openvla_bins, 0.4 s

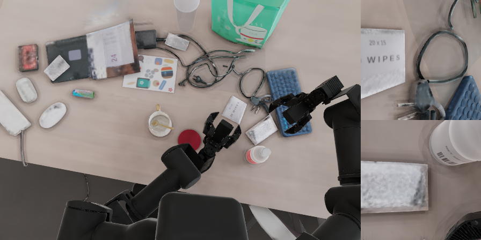R 358 1 1095, -29 39 87, -58 -80 16, 85. L 186 0 1152, 45 -54 71, 83 55 -11, 89. Camera 1155, 0 -21 -98

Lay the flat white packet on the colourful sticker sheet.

128 128 128 128 128 128 198 146 106 138 127 126 128 225
